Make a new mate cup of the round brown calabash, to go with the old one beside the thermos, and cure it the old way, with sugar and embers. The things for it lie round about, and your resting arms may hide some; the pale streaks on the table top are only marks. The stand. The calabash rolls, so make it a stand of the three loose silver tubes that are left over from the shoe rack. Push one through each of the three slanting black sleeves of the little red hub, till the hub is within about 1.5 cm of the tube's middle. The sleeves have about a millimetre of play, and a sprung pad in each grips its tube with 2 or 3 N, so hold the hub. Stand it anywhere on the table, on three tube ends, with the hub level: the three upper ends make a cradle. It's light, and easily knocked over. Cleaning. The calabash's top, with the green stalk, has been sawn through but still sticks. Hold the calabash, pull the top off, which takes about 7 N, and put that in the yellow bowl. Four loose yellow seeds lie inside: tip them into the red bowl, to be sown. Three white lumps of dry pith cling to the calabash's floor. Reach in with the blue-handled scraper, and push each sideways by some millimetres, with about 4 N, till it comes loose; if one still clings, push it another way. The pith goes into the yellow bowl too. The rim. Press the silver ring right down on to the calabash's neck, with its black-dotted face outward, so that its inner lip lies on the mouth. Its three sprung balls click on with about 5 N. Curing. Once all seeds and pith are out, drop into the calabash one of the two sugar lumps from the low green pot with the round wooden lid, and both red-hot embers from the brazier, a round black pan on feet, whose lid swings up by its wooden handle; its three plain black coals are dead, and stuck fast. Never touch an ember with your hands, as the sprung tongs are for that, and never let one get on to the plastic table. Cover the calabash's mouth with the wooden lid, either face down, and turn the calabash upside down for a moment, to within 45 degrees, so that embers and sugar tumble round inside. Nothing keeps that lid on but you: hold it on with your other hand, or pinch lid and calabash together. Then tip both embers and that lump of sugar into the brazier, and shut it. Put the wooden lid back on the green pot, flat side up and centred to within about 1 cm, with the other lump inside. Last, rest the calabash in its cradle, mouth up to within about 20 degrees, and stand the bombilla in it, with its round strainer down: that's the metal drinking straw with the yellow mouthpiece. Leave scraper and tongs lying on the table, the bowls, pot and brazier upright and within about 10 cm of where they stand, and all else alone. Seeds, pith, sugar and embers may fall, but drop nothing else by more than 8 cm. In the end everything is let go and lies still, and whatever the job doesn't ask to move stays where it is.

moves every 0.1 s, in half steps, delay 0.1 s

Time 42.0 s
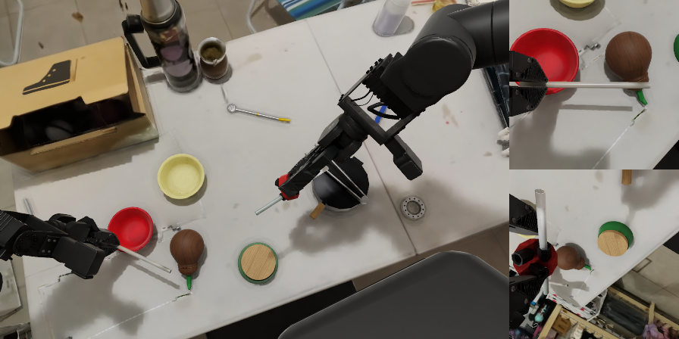C571 R514658297441570460466433434048e607555305 L426693276530595502461514409007e404608196

L551478552508502488494
L553476553510502486494
L551476552510502488494
L549478552508502488494
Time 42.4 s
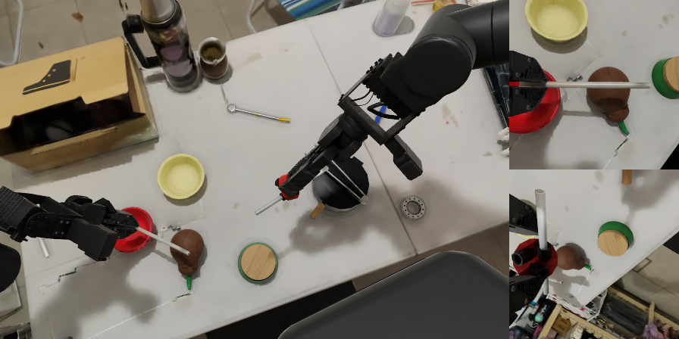C571 R514658297441570460466433434048e607555305 L436689286538592507461523411007e406613201

L553476553508502486494
L552478551508502488494
L552478551508502488494
L554478551510502486494
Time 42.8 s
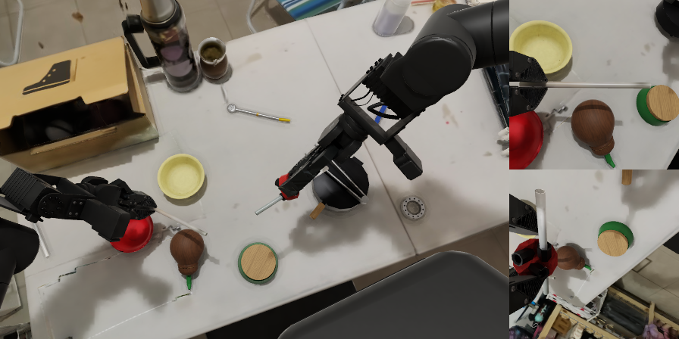C571 R514658297441570460466433434048e607555305 L446685294546588510462530412007e408617206

L551478548508502488494
L551478548508502488494e523530534
L554478551508502488494e525530536
L552478551508502486494
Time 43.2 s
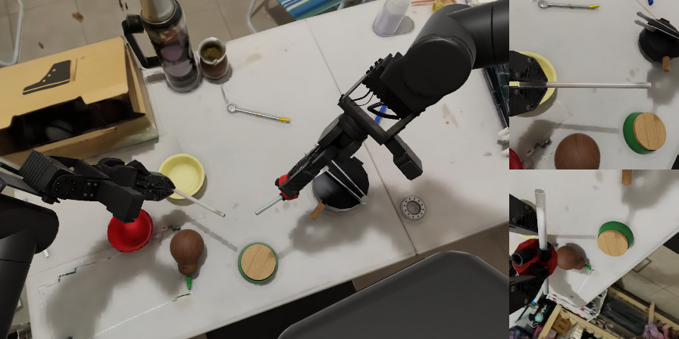C571 R514658297441570460466433434048e607555305 L456681304554583514464538415008e412622213

L552478551508502486494
L552476551508502488494
L553478547508502488494
L531484530506502493494
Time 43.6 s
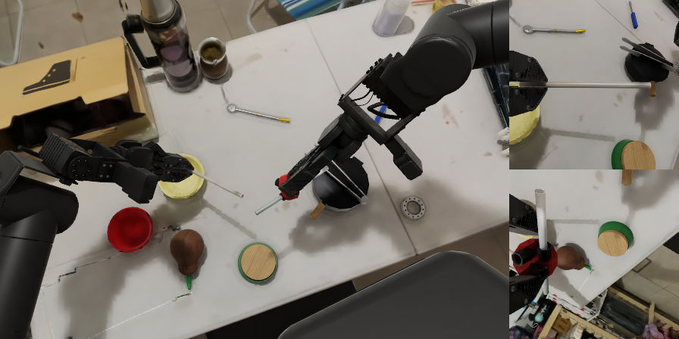C571 R514658297441570460466433434048e607555305 L466677313561577517467545417008e417626220

L527488522504502495494
L529486523504500493494
L533486522504500493494
L524490517504500495494
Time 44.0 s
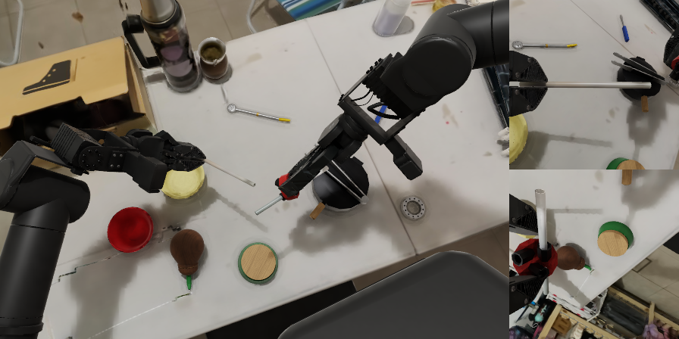C571 R514658297441570460466433434048e607555305 L472674318565574519468549419008e419628224

L518492516
L516494509503502497494
L517492505
L516492503
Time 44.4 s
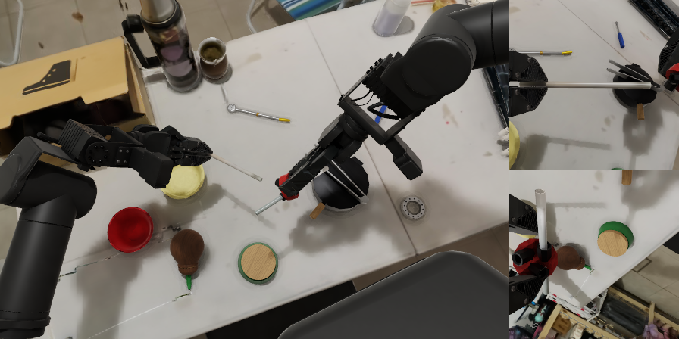C571 R514658297441570460466433434048e607555305 L476673320567572520469551420008e420628225

L518492503
L518494501
L516494501501500498494
L510498501
